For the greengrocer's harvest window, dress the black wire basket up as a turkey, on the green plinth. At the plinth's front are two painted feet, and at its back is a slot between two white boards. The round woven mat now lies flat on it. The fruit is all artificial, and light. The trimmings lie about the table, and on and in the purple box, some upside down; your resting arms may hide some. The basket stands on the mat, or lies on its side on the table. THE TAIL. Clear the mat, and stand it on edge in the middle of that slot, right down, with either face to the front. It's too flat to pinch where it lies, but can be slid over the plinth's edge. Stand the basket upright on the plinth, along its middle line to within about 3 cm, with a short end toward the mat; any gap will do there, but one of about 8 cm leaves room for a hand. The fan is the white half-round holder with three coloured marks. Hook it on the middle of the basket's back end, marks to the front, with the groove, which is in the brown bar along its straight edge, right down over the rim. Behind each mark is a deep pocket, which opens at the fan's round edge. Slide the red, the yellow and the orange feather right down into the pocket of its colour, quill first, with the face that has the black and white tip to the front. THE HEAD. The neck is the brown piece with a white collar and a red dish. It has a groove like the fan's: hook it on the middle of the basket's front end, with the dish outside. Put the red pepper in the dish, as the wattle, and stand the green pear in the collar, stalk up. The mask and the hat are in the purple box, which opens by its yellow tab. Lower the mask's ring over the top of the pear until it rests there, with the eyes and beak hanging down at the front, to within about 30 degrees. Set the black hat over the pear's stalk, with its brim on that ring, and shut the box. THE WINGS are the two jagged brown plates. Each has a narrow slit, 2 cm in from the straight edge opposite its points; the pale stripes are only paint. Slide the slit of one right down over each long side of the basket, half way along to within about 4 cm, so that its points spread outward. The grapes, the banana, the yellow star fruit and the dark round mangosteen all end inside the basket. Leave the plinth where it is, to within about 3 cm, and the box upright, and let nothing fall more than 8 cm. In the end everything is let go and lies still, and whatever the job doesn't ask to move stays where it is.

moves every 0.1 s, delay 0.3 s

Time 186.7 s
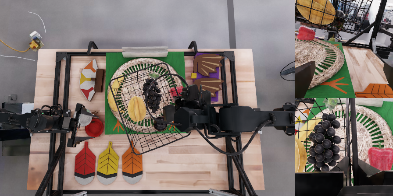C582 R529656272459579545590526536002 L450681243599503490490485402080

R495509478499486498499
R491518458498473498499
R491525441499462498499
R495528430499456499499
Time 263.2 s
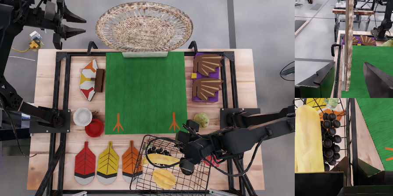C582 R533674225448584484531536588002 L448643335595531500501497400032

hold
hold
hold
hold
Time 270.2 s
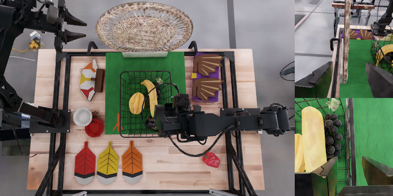C582 R528677267480587545598521502027 L447647333593536500502496400038

R504487495500498500500 L497513495500501506500
R503486495501498500500 L497512495500500505500
R504485496501498500500 L497513495500500505500
R503488497 L498508496501500504500
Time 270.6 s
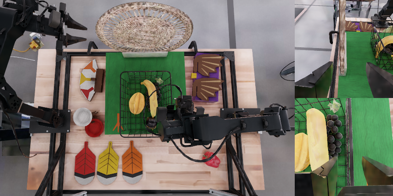C582 R530671265480587545598521503027 L445652331590543499500497400038

R503491501502496500500 L498509496501500504500
R503491504503494501500 L497511495501501505500
R503490506503493501500 L496514495500501506500
R503490506503493501500 L496514495501501506500
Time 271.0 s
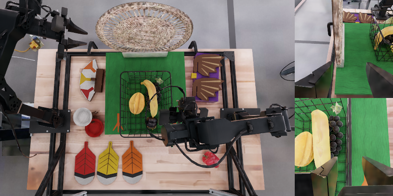C582 R531666263478587545598521506027 L444656329587549499501497400038

R503490505503493501500 L496513495500500505500
R502491506503493501500 L497512495500500505500
R502492508504493501500 L497513495501500505500
R502492509504492501500 L496514495501500506500
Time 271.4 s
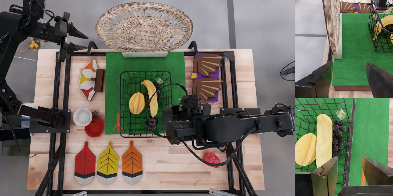C582 R532663265473585546596522516027 L443661327584555498500497400038

R502491509503492501500 L496514495501501506500
R502491508503493502500 L496512496501501505500
R502492508503493502500 L497512496501500505500
R502494510503493501500 L497513495500500506500
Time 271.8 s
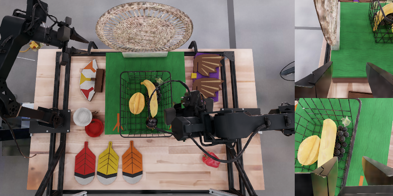C582 R532659268467582546594522527027 L442667325579561498499498400038

R502493511503492501500 L496514494500500506500
R502493510503492501500 L496513495500500506500
R502493509503493501500 L496513495500501505500
R502494510504493501500 L497512495501501505500
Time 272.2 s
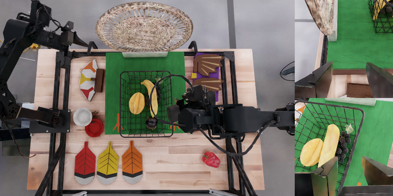C582 R533656273460580545590523538027 L440673322574568497498498400038

R502494511504492501500 L497514494501501506500
R501493511503492501500 L496514495501500506500
R501493510503492501500 L496514495500500506500
R502494510503493501500 L496512496500500505500
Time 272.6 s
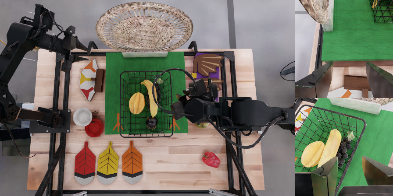C582 R534653277454577544585523548027 L439678320568573497497499400038

R502494510503493501500 L496512495500500505500
R501494511503493501500 L496513495501500505500
R501494511503492501500 L496514495501501506500
R501494511504492501500 L496514495501500506500
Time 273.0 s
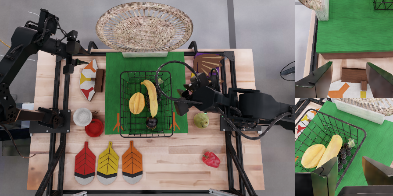C582 R534651281449575542579522557027 L437683318563578497497498400038

R502494510503493501500 L497512495500500505500
R501495510503492501500 L497513495500500505500
R502494511503492501500 L497513495500501506500
R501494511504492501500 L496514495501501506500
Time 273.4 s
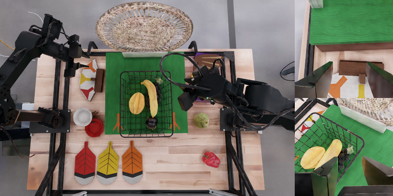C582 R535648286443573539572521566027 L436688316556583497496499400038

R501493510504492501500 L496513495501501506500
R501494509503493501500 L496513495500500505500
R502494509503493501500 L496512496500500505500
R501495510503493501500 L496513495500500506500
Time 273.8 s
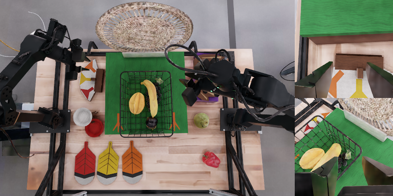C582 R535646290438570536564519574027 L434694314549587496495499400038

R500494509503492501500 L496514495501500506500
R501494509504492501500 L496514495501500506500
R501494508504493501500 L497513495500500505500
R501496507503493500500 L497511496500501505500
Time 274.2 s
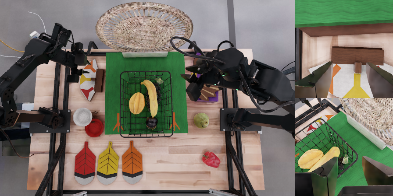C582 R536644294435569532557518580027 L433698312543590496494498400038

R500496506503493500500 L497511496501501505500
R500496505503494501500 L497511496501500505500
R500497505503495501500 L497510496500500504500
R500497505502495500500 L498508497500500503500
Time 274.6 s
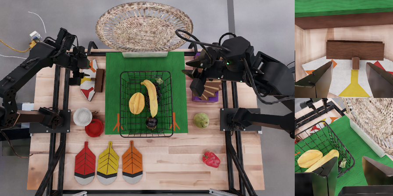C582 R536642297431566528549515586027 L432703310537593496494498400038

R500498505502495500500 L498508497500500503500
R501498504502496500500 L498508497500500503500
R501499502501497500500 L498504498
R500499502502497500500 L499504498500500502500
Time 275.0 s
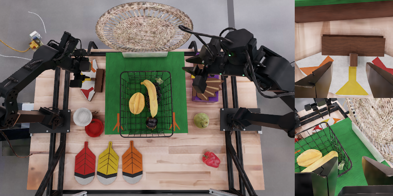C582 R536641299428565525542512590027 L431707308532595497493499400038

R499500501502496500500 L499505498
R499500502502496500500 L499505498500500502500
R499499502501497500500 L498505499500500502500
R499499502501497500500 L498504499501500502500
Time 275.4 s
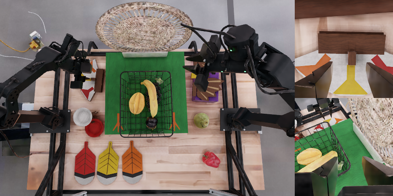C582 R536641300427565522538511592027 L430709307529596496493498400038

R500499501502497500500 L498504498500500502500
R500499502502497500500 L499504498500500502500
R500499501502497501500 L499504499
R500499502501497501500 L499505498500500502500
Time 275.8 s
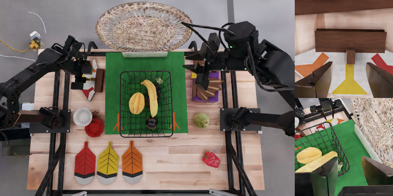C582 R536640301426564520533509594027 L430711307526597497493499400038

R499500502501497500500 L499504499
R500499502502497500500 L499504499500500502500
L499503499
R499500500503495500500 L499502500
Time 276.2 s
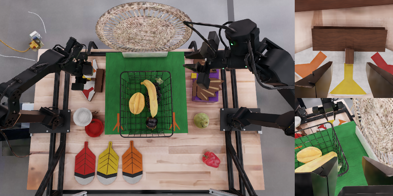C582 R536640302424563518529507595027 L429712306524597497493498400038

R497501500504491500500
R498501500503493500500
hold
hold
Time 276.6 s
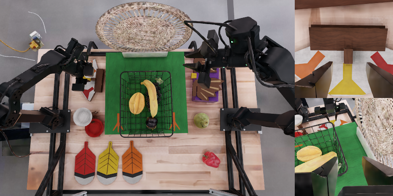C582 R535640302423562515521504598027 L429714306522597497493498400038

hold
hold
L502506500
L505522500501500499500
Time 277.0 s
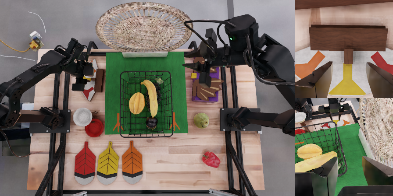C582 R535640302423562513519503598027 L429714306522597497493498400038

L508534499
L507530498501500499500
L503514500
L500503500
hold
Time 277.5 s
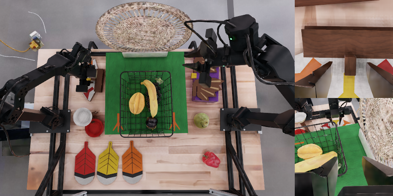C582 R535640302423562513519503598027 L431722306523597498493499400038

hold
hold
L501500500500501500462
L500500500500501500462
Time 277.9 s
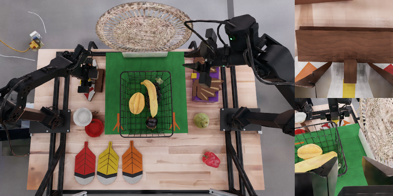C582 R535640302423562513519503598027 L431725306524597498493500400038

L501500500500500500475
L500500500499500500488
L500500499499500500487
L500500500500500500487
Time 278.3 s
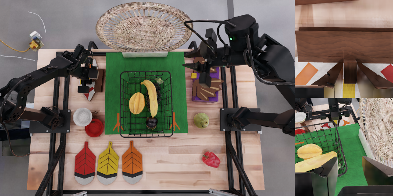C582 R535640302423562513519503598027 L431724306524597498493500400014

hold
hold
hold
hold
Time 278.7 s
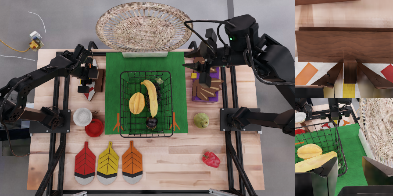C582 R535640302423562513519503598027 L431724306524597498493500400014

hold
L499496499502501501490
L498482497506505505490
L494465492511510510490
L490450488516514514490
L483440484521517515490
L476434480523517516490
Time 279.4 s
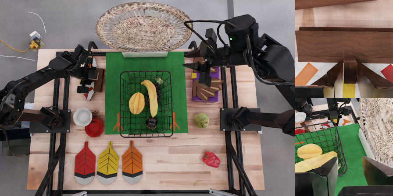C582 R535640302423562513519503598027 L431720305520598502488504401014

L470437479522516515490
L468444482521514513490
L471456486517510509490
L480473491510506505490
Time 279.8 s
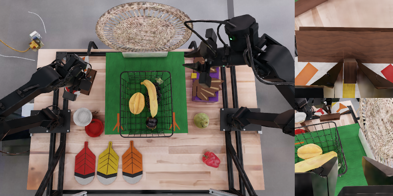C582 R535640302423562513519503598027 L424696298502597526463525411014

L491488497504502502490
L498497499
hold
hold
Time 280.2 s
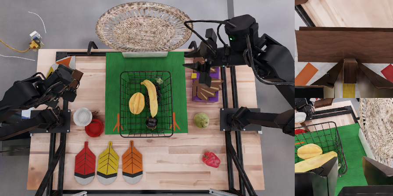C582 R535640302423562513519503598027 L415681292496590544448536422014

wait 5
L503498502501502500490
L511493508504505502490
L521486516508510504490
L532479524511515506490
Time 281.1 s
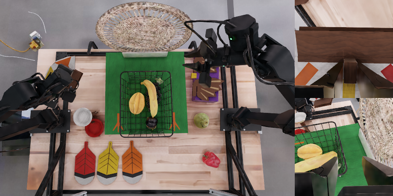C582 R535640302423562513519503598027 L415680292496590544448536423014

L544473529514519508490
L555469529517521510490
L563467528519522512490
L570467524520523514490
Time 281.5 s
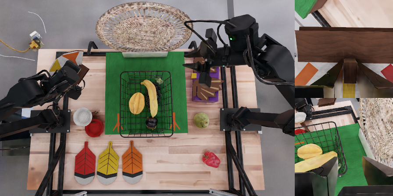C582 R535640302423562513519503598027 L424675300498584554434540436014

L576469519521522514490
L579470511522520514490
L579473504522518514490
L574478496521515513490
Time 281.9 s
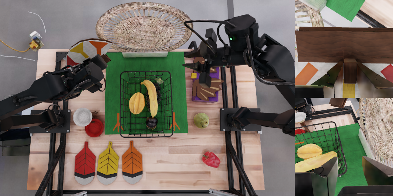C582 R535640302423562513519503598027 L450662311505568573412538471014

L569482490520513513490
L561487485518510511490
L551490483515507510490
L541494483512505508490
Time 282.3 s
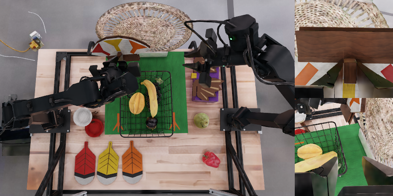C582 R535640302423562513519503598027 L481653312514546587403522504014

L529496487508503505490
L517499492505502503490
L506500497
hold
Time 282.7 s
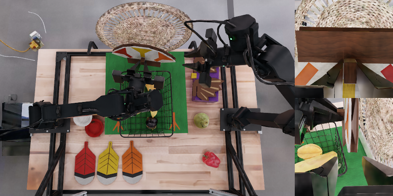C582 R535640302423562513519503598027 L501650305519531593402507518014

hold
hold
hold
hold
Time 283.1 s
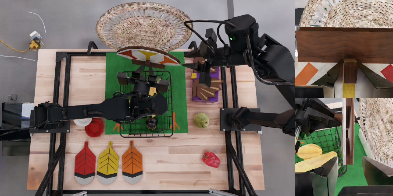C582 R535640302423562513519503598027 L504650304520529594402505519014

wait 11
R496503501500500500511
R493505501500500500511
R492507501499500500507
R493505501
R494505502499501501500
R495505502
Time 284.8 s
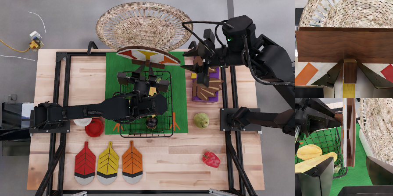C582 R533641302423562513519503598037 L504650304520529594402505519014

R495505501
R496504501
R496504501
R496503501
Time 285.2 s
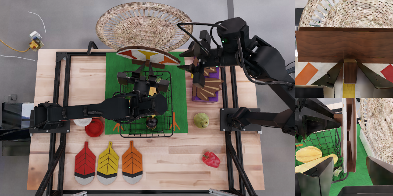C582 R531643302422561513520504598037 L504650304520529594402505519014

R496503501
R496503501
R496503501
R496503501
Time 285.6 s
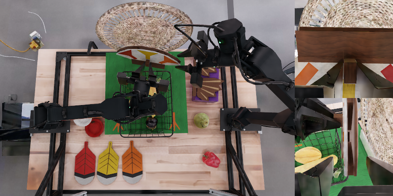C582 R529645303422561513520504598037 L504650304520529594402505519014

R496503501
R496503501
R496503501
R496502501
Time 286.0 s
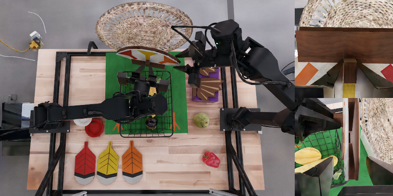C582 R528646303422561513520504598037 L504650304520529594402505519014

R497502501
R499502501
hold
hold
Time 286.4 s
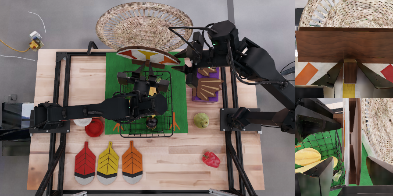C582 R526647303422561513520504598037 L504650304520529594402505519014

hold
hold
R499500500499500500463
R500500500499500500463
R500500500500500501475
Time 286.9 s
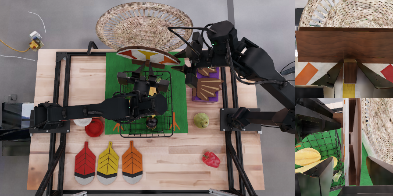C582 R526647303422561513520504598037 L504650304520529594402505519014

R500500500500500500486
R500500500500500500486
R500499500500500500486
hold
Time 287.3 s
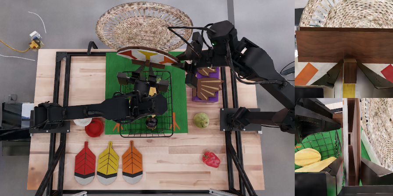C582 R526647303422561513520504598015 L504650304520529594402505519014

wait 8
L500501500500500501518
L501500500500500500518
L501500499500500500515
hold
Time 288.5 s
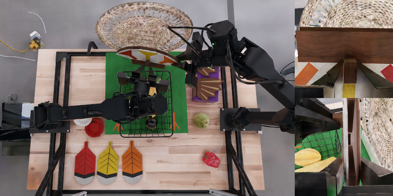C582 R526647303422561513520505598015 L504650304520529594402504519015

hold
hold
hold
hold
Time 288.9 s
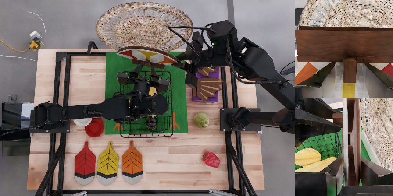C582 R526647303422561513520505598015 L504650304519529594402504519030

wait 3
R499503500501498501490 L498498495
R498505501501496501490 L497497489
R498507501501495501490 L497496486
R498506501501495501490 L496495486
R498506501501496500490 L497496488
R498506500501495501490 L497497489
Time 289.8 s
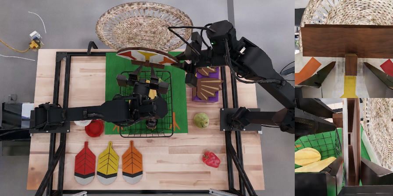C582 R526648303421560511517504598015 L503649301519529594402504519030

R498507501502495501490 L497496487499500499500
R498509502502494501490 L496497486498500499500
R498509502502494501490 L496497485
R498506500501495501490 L497498490
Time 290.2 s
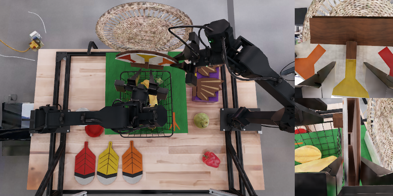C582 R525651304420559507511503599015 L502648296519528594402505519030

R498507501501495501490 L496499491494502497500
R498509501502494501490 L495501489489504494500
R498506501501496501490 L496500492491503495500
R499502500 L496501491491503496500
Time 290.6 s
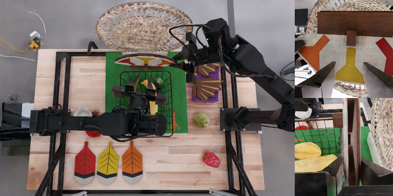C582 R525654305419558502503501600015 L501646291520530593402506519030

L495500489488504494500
L496500490489504495500
L496500490489504494500
L496501487486505494500
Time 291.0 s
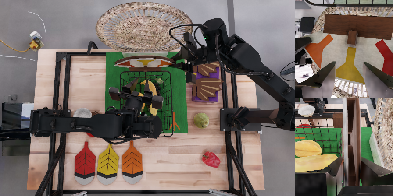C582 R524656305418557499499500600015 L499647287528543586404518522030

L497500491490503495500
L498499491489503495500
L497500488485505494500
L497499485482506493500
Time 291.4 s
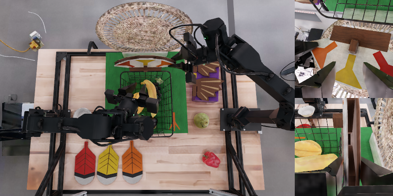C582 R524656305418557499499500600015 L497646283535552577407528523030

L498500483482506493500
L499498485483506493500
L499497485482506494500
L500497484481506494500
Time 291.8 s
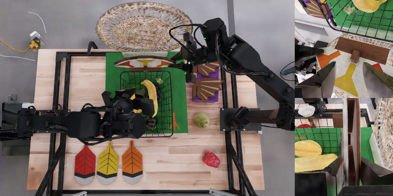C582 R524656305418557499498500600015 L496646277545565561412542521030

L501496485481505494500
L501495485482505495500
L501495485482505495500
L500494484481506495500
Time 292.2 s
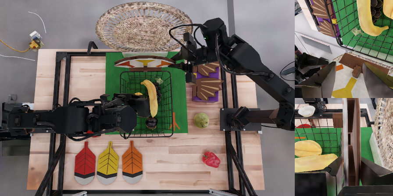C582 R524656305418557499498500600015 L496645272554572543417553515030

L500493486481505495500
L500492485481505496500
L499491485481504497500
L500494491488503498500
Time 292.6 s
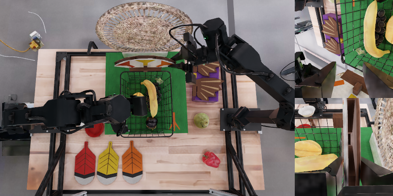C582 R524656305418557499498500600015 L497643266562576517422563504030

L499494492488502498500
L499494490486503498500
L499495492488503498500
L498495492489502498500
